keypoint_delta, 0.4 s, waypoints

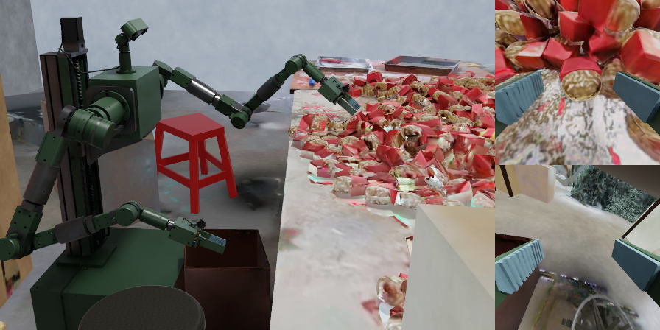R -81 743 1335, 92 37 -9, 3 -30 -95, 86. L 414 468 1918, 74 61 -29, -36 0 -93, 86. Camera 537, 0 34 94, 100 0 0

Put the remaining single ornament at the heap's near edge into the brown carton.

R500500500500499496500501504 L539545485500502504497501495
